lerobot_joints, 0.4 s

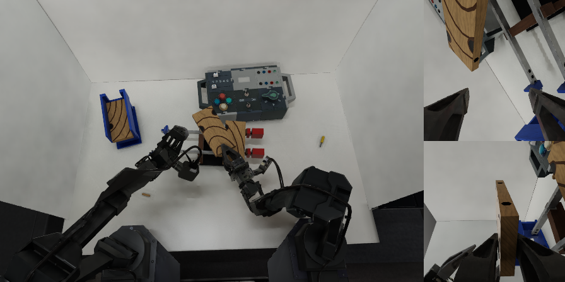R joints 57 21 59 33 -81 83, 300 -14 197, 89 45 0, 0 0 -100, 16. L joints -31 -20 52 34 9 71, 330 130 232, 71 -30 -64, -42 55 -72, 67. Camera -20 32 1017, 39 -1 -92, -4 -100 -1
{"right_j1.pos": 57.4, "right_j2.pos": 21.0, "right_j3.pos": 58.5, "right_j4.pos": 32.6, "right_j5.pos": -81.3, "right_j6.pos": 83.1, "right_grip.pos": 24, "left_j1.pos": -30.6, "left_j2.pos": -20.1, "left_j3.pos": 52.4, "left_j4.pos": 34.2, "left_j5.pos": 9.2, "left_j6.pos": 71.1, "left_grip.pos": 99}

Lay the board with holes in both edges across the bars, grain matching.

{"right_j1.pos": 71.4, "right_j2.pos": 30.9, "right_j3.pos": 40.8, "right_j4.pos": 66.6, "right_j5.pos": -82.8, "right_j6.pos": 71.7, "right_grip.pos": 0, "left_j1.pos": -34.0, "left_j2.pos": -12.6, "left_j3.pos": 36.1, "left_j4.pos": 21.3, "left_j5.pos": 33.6, "left_j6.pos": 71.0, "left_grip.pos": 100}
